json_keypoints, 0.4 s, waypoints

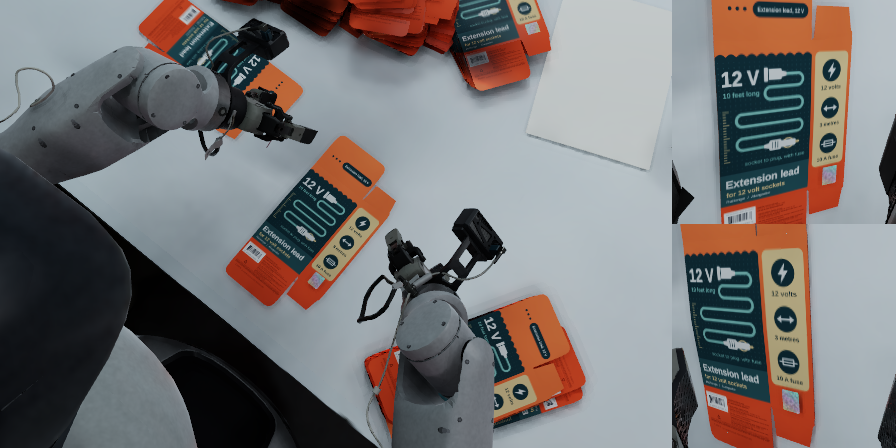R 436 -139 138, 45 46 -77, -7 -84 -54, 80. L 470 108 183, 47 -40 -79, 1 -89 46, 80. Camera 194 -196 1210, 19 15 -97, 62 -78 0
{"right": {"points": [382.1, -194.0, 229.6, 439.5, -97.2, 164.7, 432.7, -180.5, 110.7]}, "left": {"points": [413.5, 156.3, 277.0, 470.8, 64.1, 205.6, 469.7, 152.5, 159.9]}}

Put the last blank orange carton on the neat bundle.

{"right": {"points": [401.7, -155.3, 255.3, 457.6, -59.1, 188.1, 455.0, -145.3, 137.1]}, "left": {"points": [413.5, 156.2, 277.0, 470.7, 63.9, 205.6, 469.7, 152.6, 159.9]}}
